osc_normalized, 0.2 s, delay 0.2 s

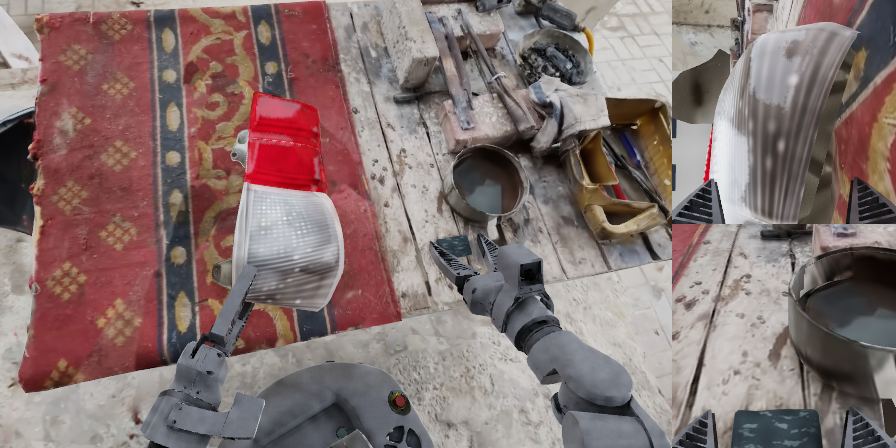R 386 -413 18, 73 -24 -65, -31 -95 0, 87. L 481 -38 70, 65 -73 -21, -14 16 -98, 91. Base. Camera 323 -41 715, 27 -25 -93, -49 -87 9

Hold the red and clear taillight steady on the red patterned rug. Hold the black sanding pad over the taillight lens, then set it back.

[0.001, 0.004, 0.000, 0.003, 0.000, 0.001, -0.14, -0.003, 0.001, -0.010, 0.000, 0.000, 0.000, -0.18, 0.000, 0.000, 0.000]
